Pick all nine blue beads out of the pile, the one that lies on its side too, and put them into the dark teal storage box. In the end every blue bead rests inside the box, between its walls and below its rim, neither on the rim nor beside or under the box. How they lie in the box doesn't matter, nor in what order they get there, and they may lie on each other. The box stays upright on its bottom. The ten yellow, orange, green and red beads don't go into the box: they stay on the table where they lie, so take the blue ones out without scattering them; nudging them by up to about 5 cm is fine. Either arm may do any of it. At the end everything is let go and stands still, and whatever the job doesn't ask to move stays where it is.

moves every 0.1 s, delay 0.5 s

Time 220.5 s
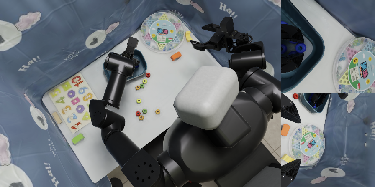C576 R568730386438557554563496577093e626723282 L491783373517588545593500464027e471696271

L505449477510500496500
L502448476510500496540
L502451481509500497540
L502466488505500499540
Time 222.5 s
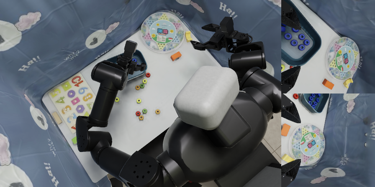C576 R568730386438557554563496577093e626723282 L493754361521580557593501464092e459699252

hold
hold
hold
hold
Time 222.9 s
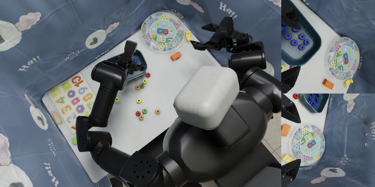C576 R568730386438557554563496577093e626723282 L493754361521580557593501464092e459699252

done
